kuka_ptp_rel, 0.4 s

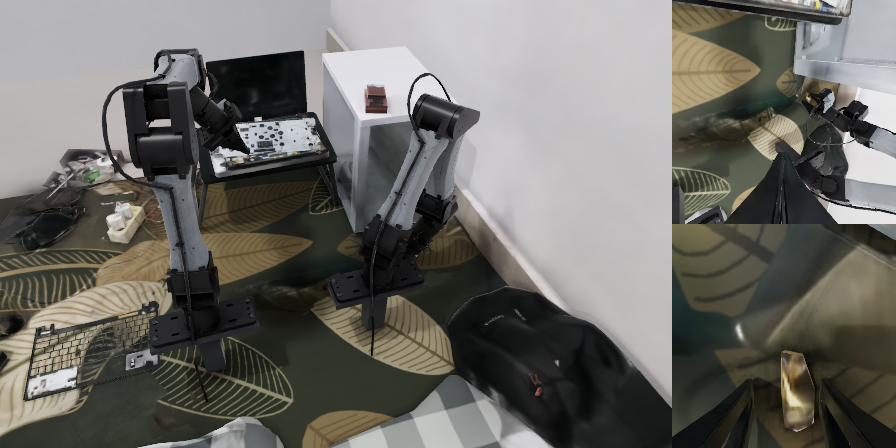R joints -56 125 33 3 -24 -84, 183 -334 16, 34 22 -92, 47 -88 -3, 49. L joints -11 99 90 -75 34 -13, 311 31 349, -2 -57 -82, 1 -82 57, 0. Camera -610 113 942, 70 -23 -67, -30 -95 1

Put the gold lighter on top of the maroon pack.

R: PTP_REL {A1 0.03, A2 0.02, A3 -0.16, A4 0.31, A5 -0.10, A6 -0.01}
R: GRIP(48.9)
